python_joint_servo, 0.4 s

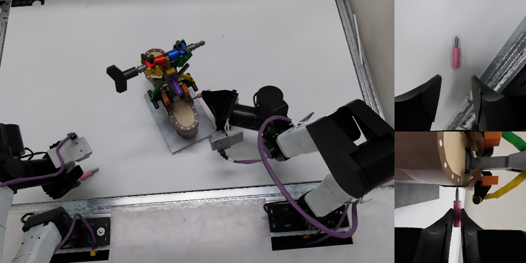R joints 24 98 21 62 -43 -90, 315 -66 96, 37 91 -18, 23 10 97, 10. L joints 14 50 32 -63 29 70, 140 284 65, 27 -44 -86, -86 -52 0, 44. Camera -30 -28 804, 33 -1 -94, -7 -100 -1
right.servo_j([0.417, 1.707, 0.365, 1.087, -0.755, -1.578])
right.gripper.move(0.010)
left.servo_j([0.247, 0.868, 0.563, -1.092, 0.508, 1.225])
left.gripper.move(0.044)

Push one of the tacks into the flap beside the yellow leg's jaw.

right.servo_j([0.448, 1.690, 0.365, 1.063, -0.713, -1.569])
right.gripper.move(0.000)
left.gripper.move(0.045)
